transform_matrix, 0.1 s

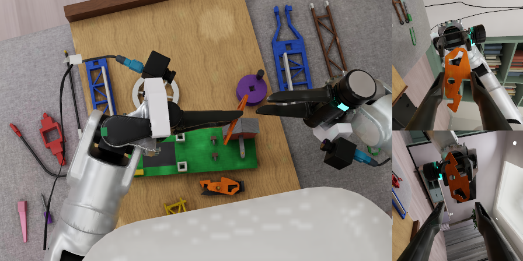R 289 -110 230, 13 96 24, 12 -26 96, 34. L 278 -53 243, -8 -98 -18, -7 -18 98, 28. Camera 163 17 781, 19 -4 -98, -20 -98 0
right matrix: -0.985 0.116 0.128 0.289 0.094 -0.259 0.961 -0.110 0.145 0.959 0.244 0.230; gripper: 0.034
left matrix: 0.994 -0.075 -0.076 0.278 -0.088 -0.175 -0.981 -0.053 0.060 0.982 -0.181 0.243; gripper: 0.028

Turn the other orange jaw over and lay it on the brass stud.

right matrix: -0.955 0.220 0.201 0.282 0.133 -0.288 0.948 -0.117 0.266 0.932 0.246 0.223
left matrix: 0.984 -0.152 -0.094 0.273 -0.127 -0.218 -0.968 -0.052 0.126 0.964 -0.234 0.232; gripper: 0.000
